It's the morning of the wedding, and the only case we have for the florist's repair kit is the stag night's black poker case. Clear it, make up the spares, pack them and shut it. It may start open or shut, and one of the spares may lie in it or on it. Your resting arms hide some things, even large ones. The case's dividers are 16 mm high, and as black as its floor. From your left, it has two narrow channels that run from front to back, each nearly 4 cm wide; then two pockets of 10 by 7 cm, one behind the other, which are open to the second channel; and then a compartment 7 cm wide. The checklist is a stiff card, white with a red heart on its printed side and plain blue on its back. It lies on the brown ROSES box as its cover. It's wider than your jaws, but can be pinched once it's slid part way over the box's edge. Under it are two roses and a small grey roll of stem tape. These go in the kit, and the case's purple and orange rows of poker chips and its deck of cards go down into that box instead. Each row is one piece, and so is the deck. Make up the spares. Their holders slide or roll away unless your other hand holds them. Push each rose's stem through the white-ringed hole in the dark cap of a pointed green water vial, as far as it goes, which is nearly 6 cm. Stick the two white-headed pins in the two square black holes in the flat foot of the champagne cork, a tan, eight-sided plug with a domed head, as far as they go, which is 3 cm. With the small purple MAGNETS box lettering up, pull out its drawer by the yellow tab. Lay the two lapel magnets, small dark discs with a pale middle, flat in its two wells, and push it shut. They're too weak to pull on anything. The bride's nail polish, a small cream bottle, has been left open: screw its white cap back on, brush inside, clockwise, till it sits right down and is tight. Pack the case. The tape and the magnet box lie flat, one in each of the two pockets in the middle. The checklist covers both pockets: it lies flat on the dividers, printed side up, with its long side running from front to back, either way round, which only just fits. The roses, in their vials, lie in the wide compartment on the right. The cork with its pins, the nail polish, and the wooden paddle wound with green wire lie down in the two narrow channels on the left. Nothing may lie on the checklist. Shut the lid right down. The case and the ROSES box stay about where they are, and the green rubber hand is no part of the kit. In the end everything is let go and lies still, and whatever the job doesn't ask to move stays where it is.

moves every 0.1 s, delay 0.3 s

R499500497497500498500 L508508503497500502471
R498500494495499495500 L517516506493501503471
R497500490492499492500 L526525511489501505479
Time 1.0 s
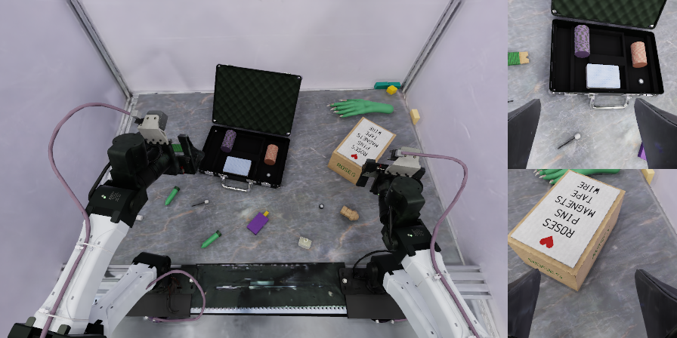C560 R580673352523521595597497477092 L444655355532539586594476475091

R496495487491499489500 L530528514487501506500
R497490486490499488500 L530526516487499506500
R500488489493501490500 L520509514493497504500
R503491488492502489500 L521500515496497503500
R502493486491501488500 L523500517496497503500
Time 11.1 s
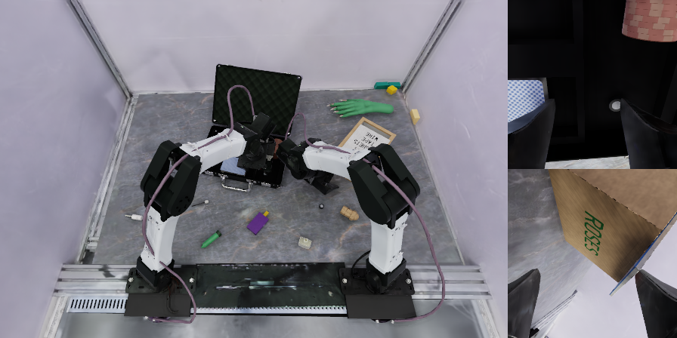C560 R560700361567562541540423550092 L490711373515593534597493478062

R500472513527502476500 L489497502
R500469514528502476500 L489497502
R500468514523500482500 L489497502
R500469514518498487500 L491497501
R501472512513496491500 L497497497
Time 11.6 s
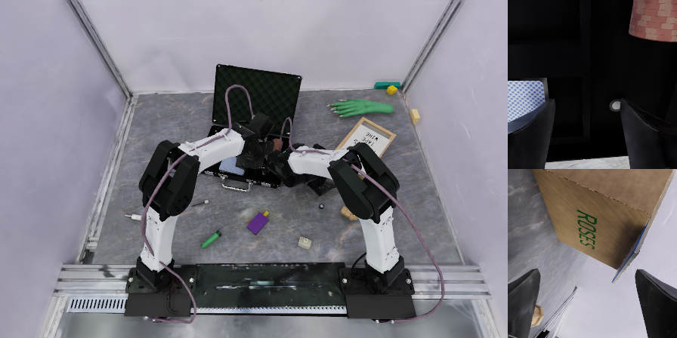C560 R558699361579539547527409532092 L489711373515593534597493477062

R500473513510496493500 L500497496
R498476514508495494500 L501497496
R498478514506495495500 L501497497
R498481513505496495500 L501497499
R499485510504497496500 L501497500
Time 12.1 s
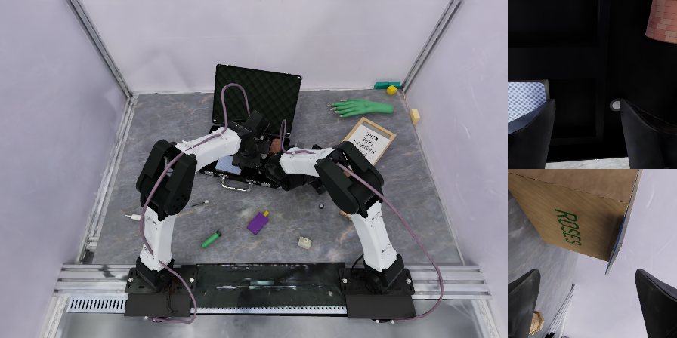C560 R559696362583528549520404521092 L486711374514593533597494477062

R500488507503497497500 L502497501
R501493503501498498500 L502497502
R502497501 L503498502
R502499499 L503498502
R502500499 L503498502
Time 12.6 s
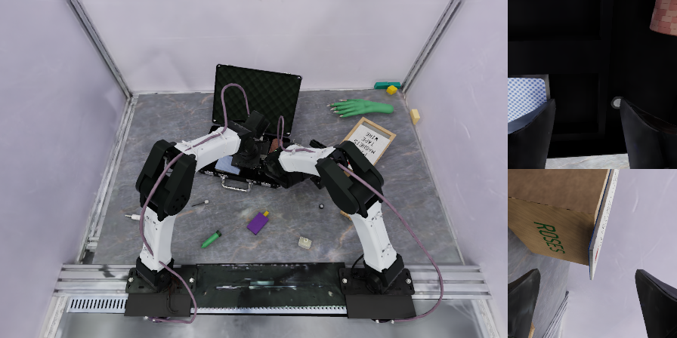C560 R558692365582522553515403517092 L486711373513594532597495477062

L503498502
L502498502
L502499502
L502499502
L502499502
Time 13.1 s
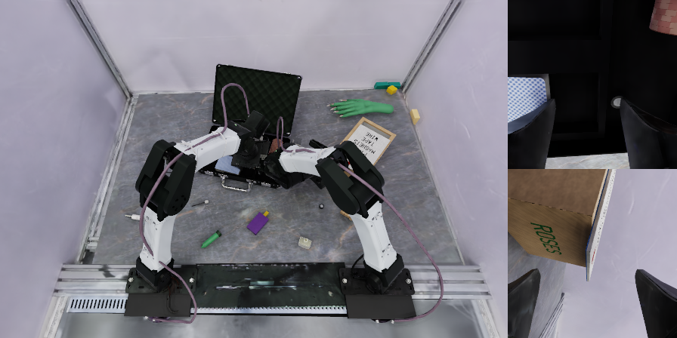C560 R558692365581522554514403518092 L486711373513594533597494477062

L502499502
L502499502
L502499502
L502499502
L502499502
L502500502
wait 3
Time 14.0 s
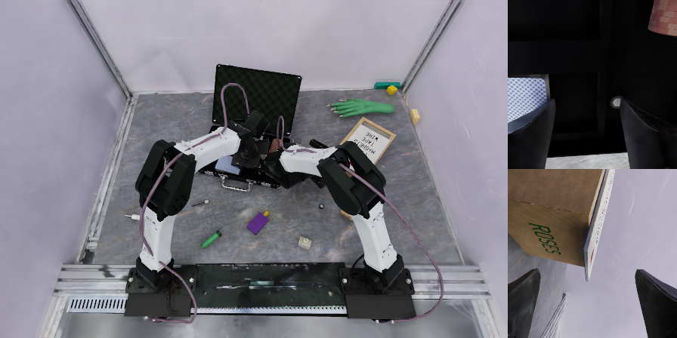C560 R558692365581522554515403517092 L486711373513593533597494477062

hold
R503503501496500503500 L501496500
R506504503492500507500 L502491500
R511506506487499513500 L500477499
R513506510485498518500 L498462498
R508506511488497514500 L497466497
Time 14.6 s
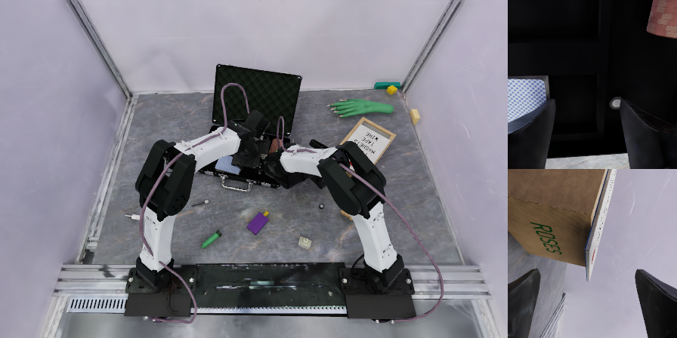C560 R558693364581525553516404521092 L486711374514593533597494477062

R504509512487496514500 L482470491499502501500
R503514513485495513500 L467480485497503502500
R504515509485495512500 L462490482496504504500
R505510508488496512500 L453499479495505505481
R504507508491496511500 L450507479495506506481
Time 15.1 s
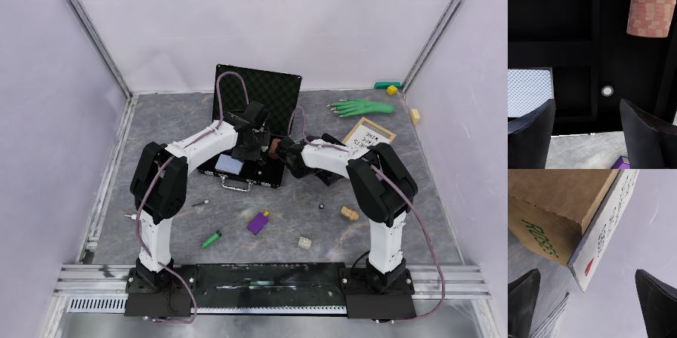C560 R563693366575546548532412535092 L486699375517591537597491476062

R501506508492496511500 L448511476495507506486
R500506507494497508500 L461510482496507505500
R499505505496498505500 L463507485497507503500
R497503505498498503500 L463506486498508503500
R497502505 L456509482497508503500
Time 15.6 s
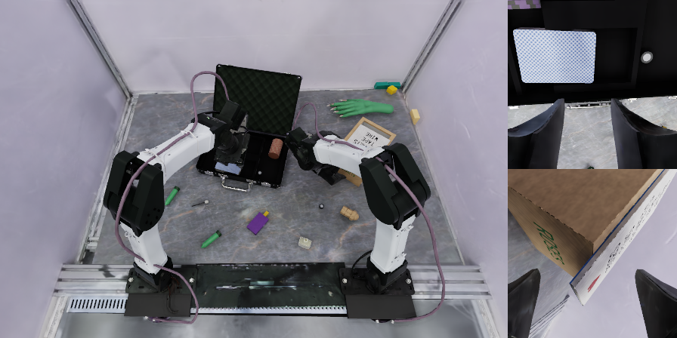C560 R567695368567561542540422548092 L469697368514593534597494475043

R497501505 L464508485498507503500
R498500505 L464507486499508503500
R498500505 L464508486499509502500
R499500504 L458510482497509503500
R499499503 L465509486497507502500
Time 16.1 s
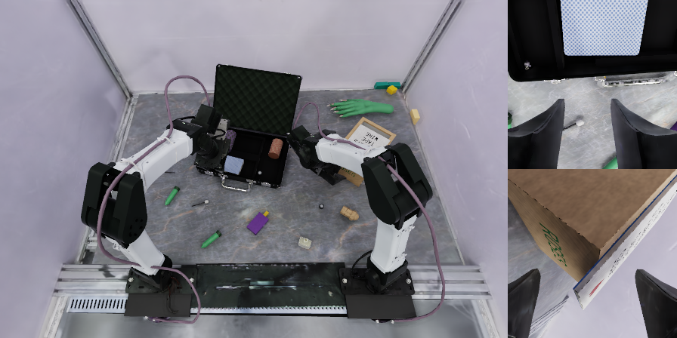C560 R566696368566563541541424551092 L455696365514593534596495472043

R499499502 L466511486497508502500
R499499502 L466515482497510502500
L459518478496510503500
L467515483497508502500
L471514486498509502500
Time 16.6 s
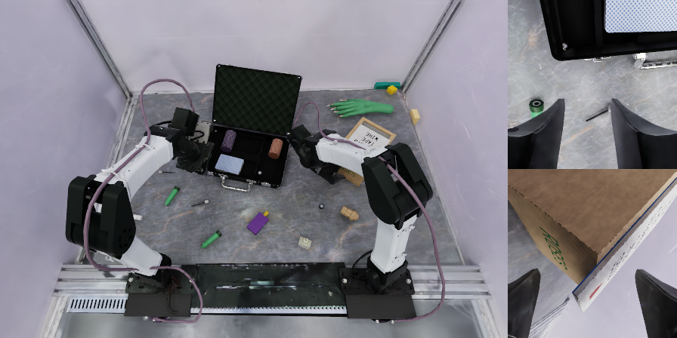C560 R566697368565563542541424550092 L442696361515593533594497467043

L476516486497510501500
L475519484496509501500
L475518486497508501500
L480515488497507501500
L488512490498507500500
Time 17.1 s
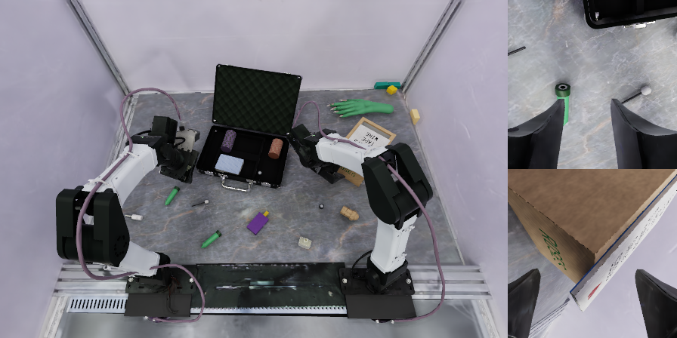C560 R566696369565563542542424550092 L429699357514594532593498463043

L491511491498507500500
L492512490497506500500
L492513489497505500500
L492513489497505499500
L492513489497505499500
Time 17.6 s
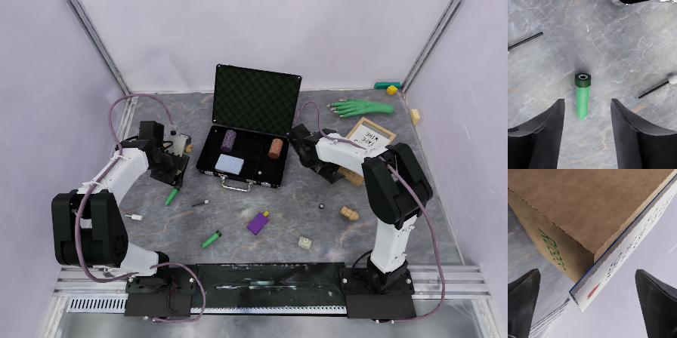C560 R566696369565563542542424550092 L423701356514594532592500460043

L492512489497505499500
L495511490497504499500
L498510491496504499500
L501510491496504499500
L501509492496503499500
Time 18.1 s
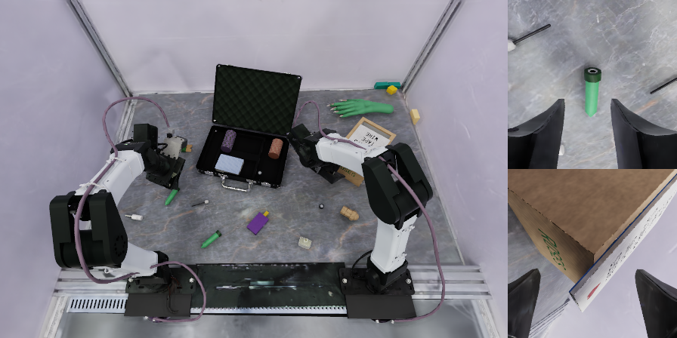C560 R566696369565563542542424550092 L419702355514594532591500459043

L501509492496503499500
L501509492496503499500
L501509492496502499500
L501509492496502499500
L501507494497501499500
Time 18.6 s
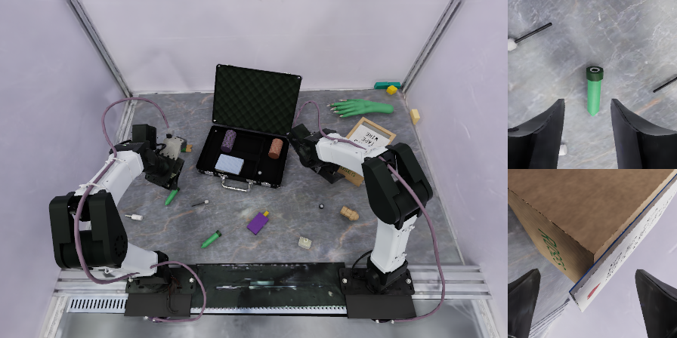C560 R566696369565563542542424550092 L419702354515594532590500457043

L501505496
L500504497
L500503498
L500502498
hold
